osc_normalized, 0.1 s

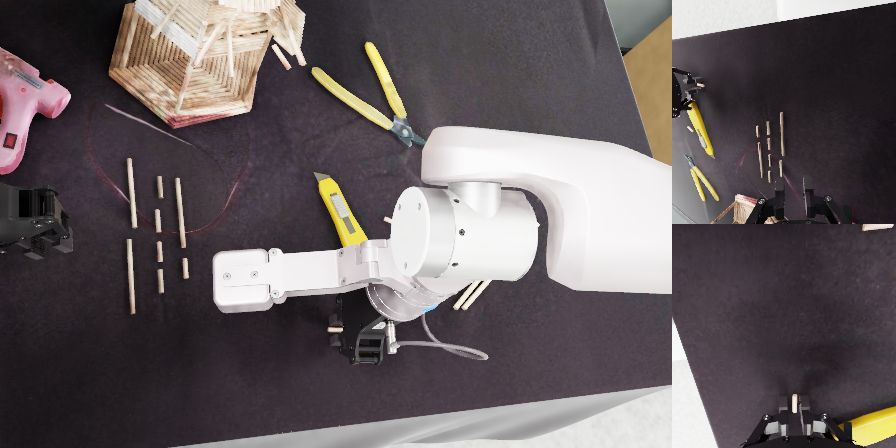R 322 -87 10, 0 0 -100, 100 -7 0, 11. L 386 176 89, 0 -57 -82, 0 82 -57, 18. Camera 159 184 709, 34 -35 -87, -13 -94 32

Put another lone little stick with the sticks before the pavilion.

[-0.001, 0.000, -0.003, 0.000, 0.000, 0.000, 0.73, 0.000, 0.000, 0.000, 0.000, 0.000, 0.000, 0.48]
